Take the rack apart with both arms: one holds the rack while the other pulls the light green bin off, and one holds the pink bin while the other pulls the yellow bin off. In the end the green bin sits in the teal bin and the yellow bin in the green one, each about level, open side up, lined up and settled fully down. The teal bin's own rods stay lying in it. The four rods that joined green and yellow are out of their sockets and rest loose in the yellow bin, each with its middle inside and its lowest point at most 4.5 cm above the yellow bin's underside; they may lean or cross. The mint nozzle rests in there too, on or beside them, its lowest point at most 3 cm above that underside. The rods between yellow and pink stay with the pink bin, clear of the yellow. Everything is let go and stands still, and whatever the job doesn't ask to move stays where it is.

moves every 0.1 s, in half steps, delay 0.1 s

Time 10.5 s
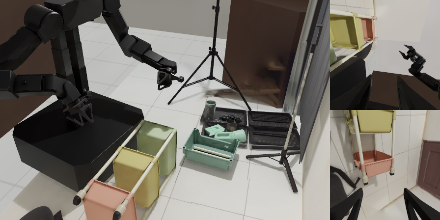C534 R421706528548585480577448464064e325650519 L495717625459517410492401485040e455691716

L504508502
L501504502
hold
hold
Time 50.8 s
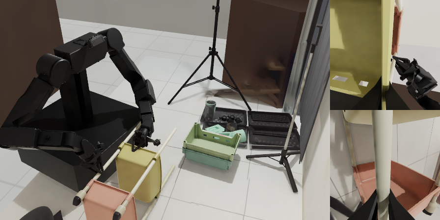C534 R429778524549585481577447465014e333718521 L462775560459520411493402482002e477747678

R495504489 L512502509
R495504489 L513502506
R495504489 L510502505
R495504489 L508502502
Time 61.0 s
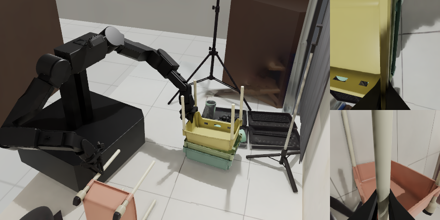C534 R429778523549585481577447465014e333718521 L545801656524597490413526541002e499711711

R496504490 L513504490502500508499
R496504490 L515506491
R496504490 L515510493501498502499
R496504490 L511512495
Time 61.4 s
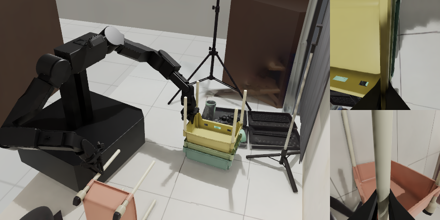C534 R429778523549585481577447465014e333718521 L547802655519598492411521541002e501711707

R496504490 L511514498502500503499
R496504490 L510508496
R496504490 L511506495
R496504490 L510510496
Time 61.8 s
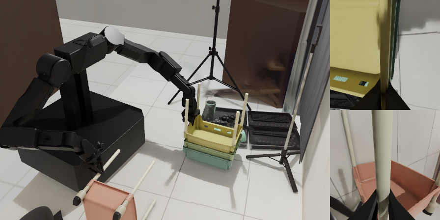C534 R429778523549585481577447465014e333718521 L547805655517598493411518541002e502711704

R496504490 L510512496500500500499
R496504490 L508512498
R496504490 L508510498501500502499
R496504490 L508510498
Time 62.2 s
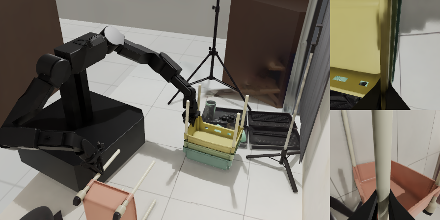C534 R429778523549585481577447465014e333718521 L548808655516599493411517542002e502712702

R496504490 L508510498
R496504490 L505512497
R496504490 L504514500
R496504490 L504516500
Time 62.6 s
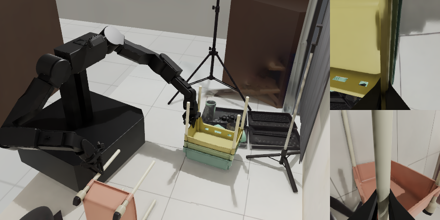C534 R429778523549585481577447465014e333718521 L548810654515599493411517542002e502713700

R496504490 L503510501
R496504490 L500500500
R496504490 L500500500
R496504490
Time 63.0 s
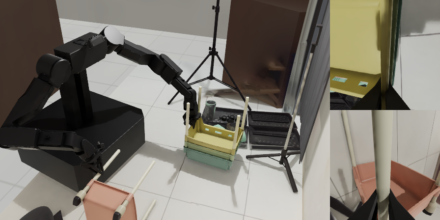C534 R429778523549585481577447465014e333718521 L549810654516598492411518542002e503713699

R496504490
R495502491498502501514 L500496500500500500522
R495500491498502501510 L500494500500500500522
R485486495498502501524 L494466499498502501529
R484464505499500498516 L488440500498502501515
R472428515501498497517 L469414507487502501516
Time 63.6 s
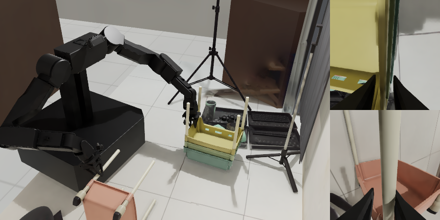C534 R426779522546586480578450463033e331716521 L548807655515599495410516541032e502712702

R468396529505496492509 L445406510480502505510
R481410523510496489507 L422438518479506508505
R495440519516498488500 L412474514477506512500
R505458516519502486500 L409486509476504515500
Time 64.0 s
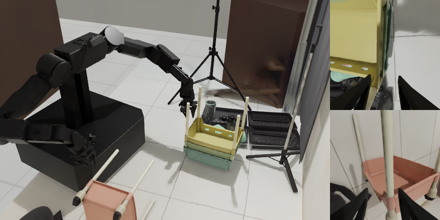C534 R419767525547587486577452458047e324705519 L540792658512598482409518538044e498704718

R504468514520502490500 L414484501475504513500
R509474511521504489500 L417480495475502513500
R513480506520504487500 L422484492479502511500
R506486501521506492500 L422490473479504511500
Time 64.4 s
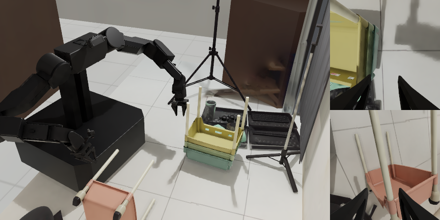C534 R420763528553585499572455448048e322701519 L526789658504594465408517534044e492702728

R504486500521506492500 L424492460478504514500
R507484496520506490500 L425492450477504512500
R505488497511504495500 L450496468486502508500
R507488496511504495500 L447498464487504510500
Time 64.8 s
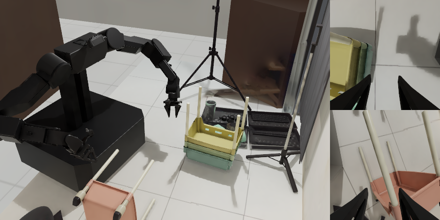C534 R420762529556582510568461438048e320700520 L514787651499588453407516532044e489702731

R509482504520504490500 L446496451482502509500
R508484498520506490500 L428498436477502512500
R503490498511504495500 L438500453484504512500
R506488499512504493500 L445498456486504511500
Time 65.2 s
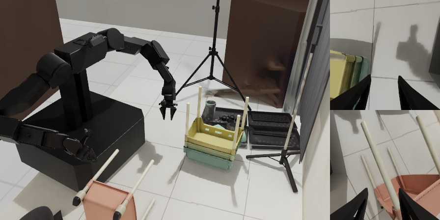C534 R420761530560578518564467431048e319700520 L506787643495582444406515530044e488706731

R509484504520504490500 L447494448482502509500
R507488500521506492500 L428498436478502514500
R509490499513504494500 L438498453484504512500
R508488502515504493500 L446496458485504509500e498522489
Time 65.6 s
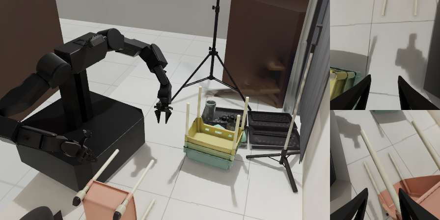C534 R421760530563573525561473425048e319700521 L498787634490575435405512528044e487711729

R510484508521504489500 L446494451482502509500e496524486
R509486504521506489500 L428500444481504512500
R507492503515506493500 L436498453484504512500
R508492505516504492500 L434500461487504513500
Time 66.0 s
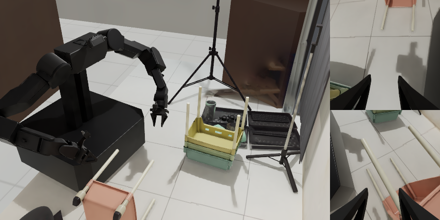C534 R421759530567567532558481421048e319700521 L491785624488567427404512526044e486715726

R512486512523506488500 L438500456483502510500
R511488507524508490500 L426500445480502513500
R509490506516504492500 L436500457486504511500
R508492505516504492500 L441498461486504511500
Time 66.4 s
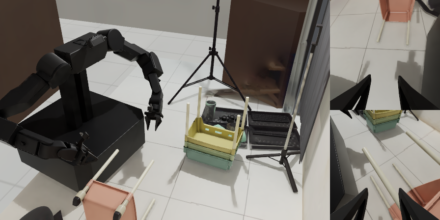C534 R422757531570560538554490417048e318701522 L483785615485557419403509524044e484722722

R511488510521506489500 L441498457483502510500
R512490509523506488500 L427500446481504512500
R511492510516504492500 L439504462487504510500
R509496506507502496500 L447504467487502510500
